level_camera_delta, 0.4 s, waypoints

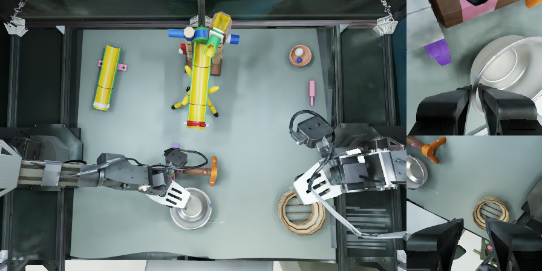R 225 591 -60, -13 98 -16, 89 18 41, 27. L -85 808 -133, 22 91 -35, 88 -35 -33, 5. Camera 854, 0 100 7, 100 0 0

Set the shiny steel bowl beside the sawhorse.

R500500499500500500501 L503497500499501500516
